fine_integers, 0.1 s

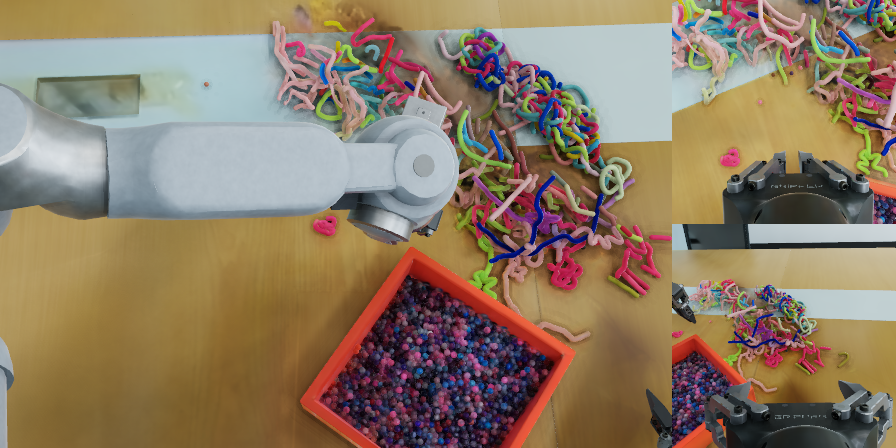R 293 -342 169, 77 22 -60, 26 -97 -2, 102. L 476 -30 82, 23 -7 -97, -25 -97 1, 15. Camera 114 15 1009, 35 3 -94, 10 -100 0
29263,-34155,16938,-26710,-3319,-13361,10180,47611,-2981,8206,30570,-3933,3741,1532

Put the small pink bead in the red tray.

29263,-34155,16938,-26710,-3319,-13361,10180,50767,-1874,7472,30586,-3755,3779,1602
